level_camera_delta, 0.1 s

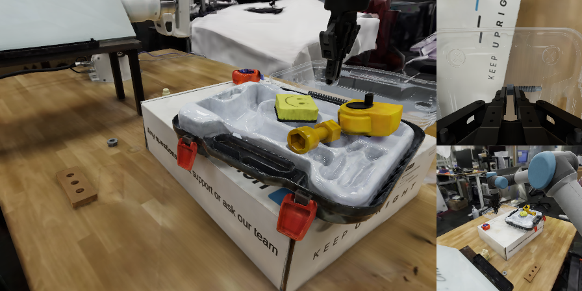R 231 161 576, 1 100 0, 69 -1 72, 10. Camera 331, 0 51 86, 100 1 0

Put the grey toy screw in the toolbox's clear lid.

R499511499500500500493
